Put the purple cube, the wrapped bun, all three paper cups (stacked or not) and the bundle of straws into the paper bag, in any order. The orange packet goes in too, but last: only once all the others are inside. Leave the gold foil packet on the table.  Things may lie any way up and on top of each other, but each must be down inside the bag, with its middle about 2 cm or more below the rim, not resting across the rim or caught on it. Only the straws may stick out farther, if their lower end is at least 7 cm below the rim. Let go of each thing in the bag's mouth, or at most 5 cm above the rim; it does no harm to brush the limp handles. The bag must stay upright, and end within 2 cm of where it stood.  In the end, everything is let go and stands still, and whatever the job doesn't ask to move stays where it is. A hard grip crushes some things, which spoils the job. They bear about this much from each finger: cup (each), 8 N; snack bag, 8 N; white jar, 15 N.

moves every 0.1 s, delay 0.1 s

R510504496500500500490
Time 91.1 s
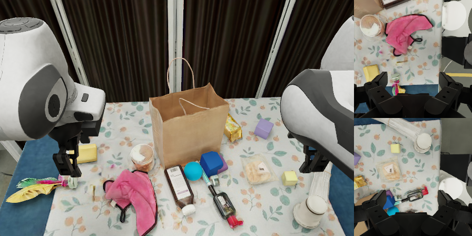C550 R571630332501600501501501400085e571546212 L445632331500600497500497400085e445545215

R520507493500500500490
R536524487499493503494
R549540481498486505500
R554559478497477509500
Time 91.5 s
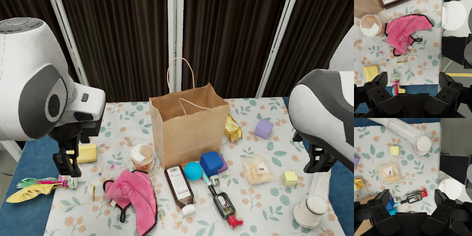C550 R576632331499600501504501400075e571546213 L445632331500600497500497400085e445545215

R552571477496470512500
R545578480495466513500
R541582483495464513500
R532578489495469511500
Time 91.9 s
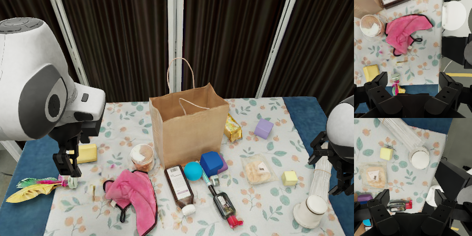C550 R591650325487599497531501405075e576544218 L445632331500600497500497400085e445545215

R525573492495474508500
R516560496495482504500
R509549499496489502500
R504531502497494501500
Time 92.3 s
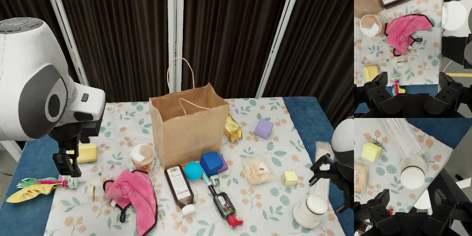C550 R599669322480597489553501415075e581539235 L445632331500600497500497400085e445545215

R502517503498497501500
R501508503
R501504504
R501503503
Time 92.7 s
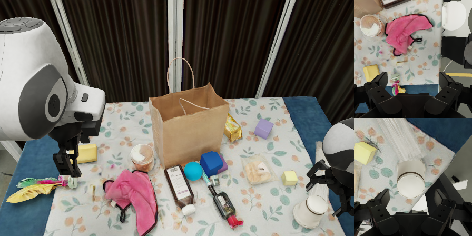C550 R599675322481597486556499417075e582538243 L445632331500600497500497400085e445545215

R500503502
R500503501
R500503501
R500502501
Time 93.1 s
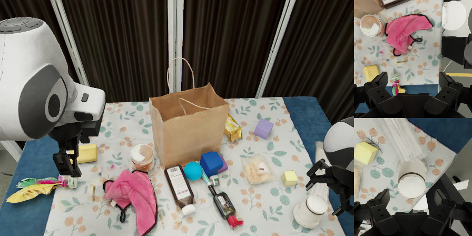C550 R599675322480597487556500417075e582538244 L445632331500600497500497400085e445545215

hold
hold
hold
hold
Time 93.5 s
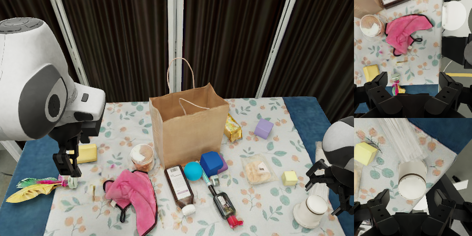C550 R599676323480597486556500417075e582538245 L445632331500600497500497400085e445545215

hold
R500507499
R501514499
R500521499
R500525497
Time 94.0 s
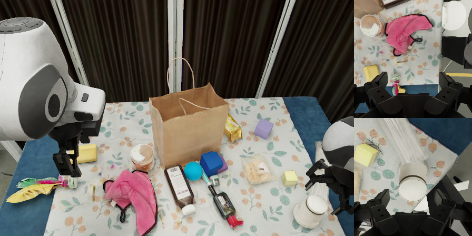C550 R600677323480597487556501417075e582538247 L445632331500600497500497400085e445545215

R499525496499499500484
R498522496499499500484
R498519496500499500488
R498517497
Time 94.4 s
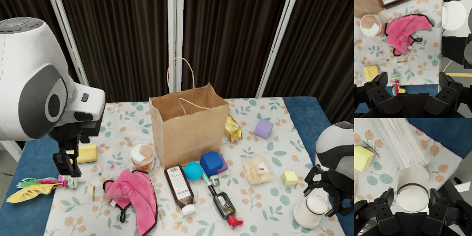C550 R600683323480597487556500417060e582538254 L445632331500600497500497400085e445545215

R498515496
R497515496
R497514496
R497514496
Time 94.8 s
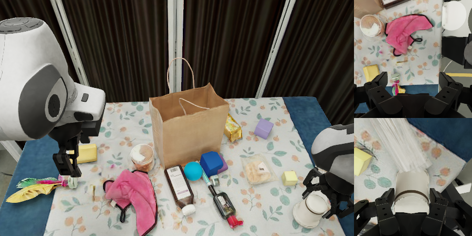C550 R600687324480597487556501417059e581539259 L445632331500600497500497400085e445545215

R497510496
R497509496
R497503496
R497497496
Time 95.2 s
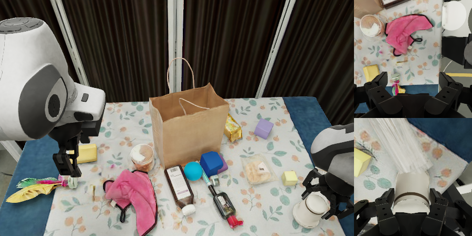C550 R600688324479597488556502417059e581539260 L445632331500600497500497400085e445545215

R497482496
R497468496
R496449496
R496433497
R487422505501503499500
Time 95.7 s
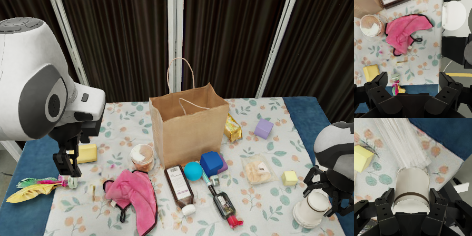C550 R600682324480597485558500418059e582538254 L445632331500600497500497400085e445545215

R479416512501503499500
R465417522500505498500
R456420529499506497500
R448428536499508497500
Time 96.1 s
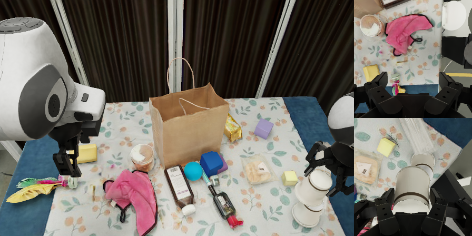C550 R593659330478597488556502417059e582539237 L445632331500600497500497400085e445545215

R441433541498509498500
R439440545497510498500
R439444547497510498500
R439450550496510498500
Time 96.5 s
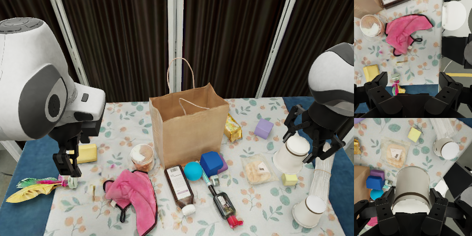C550 R574639343477597491550504413059e580539235 L445632331500600497500497400085e445545215

R439455553496511498500
R438461556495511498500
R437465559495511498500
R435472562495510498500
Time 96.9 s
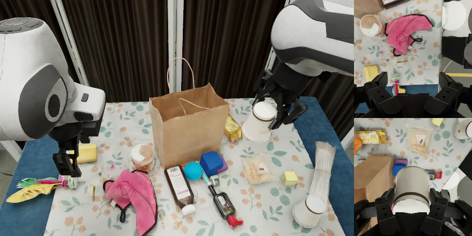C550 R553624358476597494542505409059e577538245 L445632331500600497500497400085e445545215

R433478564495509498500
R436489561495507498500
R441497558495506498500
R455504547496504498500
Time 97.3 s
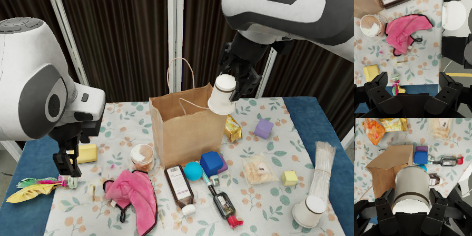C550 R531618375476597495536504407059e570538261 L445632331500600497500497400085e445545215

R466507537496504498500
R482504523496503498500
R493499512497503499500
R500494504498503499500
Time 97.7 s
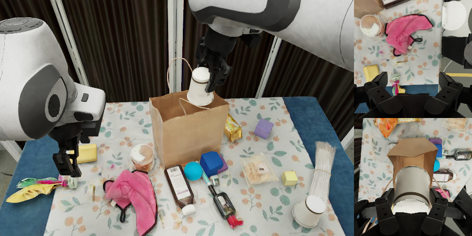C550 R519622386477597493535502407059e564541274 L445632331500600497500497400085e445545215

R503491499498503499500
R503490497498503499500
R503491496498503499500
R504493497499503499500
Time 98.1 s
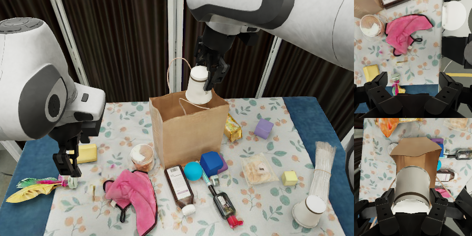C550 R519622387477597493535501406059e563542276 L445632331500600497500497400085e445545215

R504496497
R503498497
R502499497
R501499497
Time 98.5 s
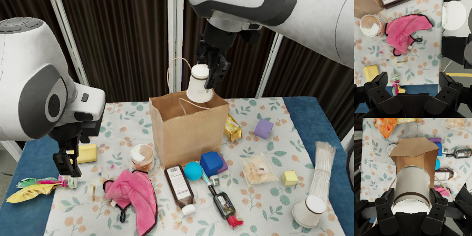C550 R520621387477597492532500405059e563542276 L445632331500600497500497400085e445545215

R501499497
R502500498
R502501498
R502502498
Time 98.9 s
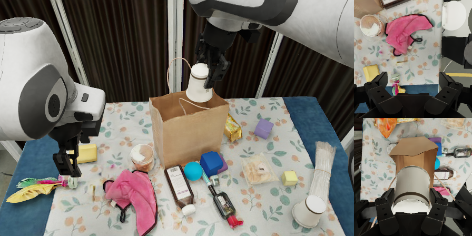C550 R519620386477597492532500405059e563542276 L445632331500600497500497400085e445545215

R502502498
R501502498
R501502499
hold
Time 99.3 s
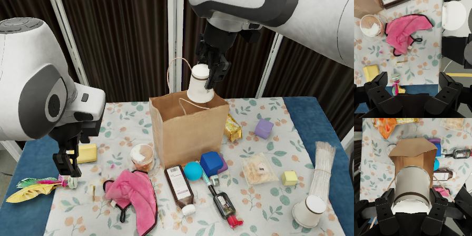C550 R520620386478597492533500405059e564542275 L445632331500600497500497400085e445545215

hold
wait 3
R503508502500499500500
R507516503
R506524503
